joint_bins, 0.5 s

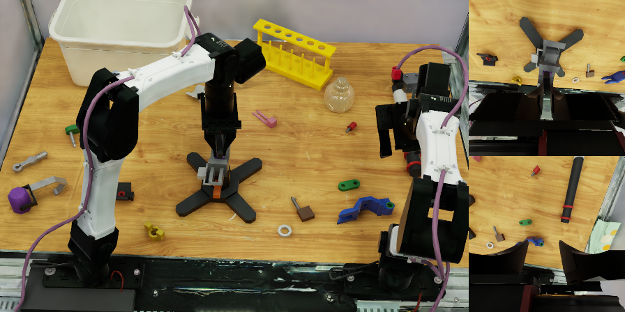R joints -10 59 50 -49 -11 -17, 239 -326 158, 56 9 -82, 17 -99 0, 67. L joints -46 107 98 -77 -7 -50, 236 55 155, 12 3 -99, 10 -99 -2, 12. Camera -668 0 1199, 64 2 -77, 3 -100 0

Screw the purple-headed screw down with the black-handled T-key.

128 128 128 128 128 128 191 128 127 126 129 128 128 71
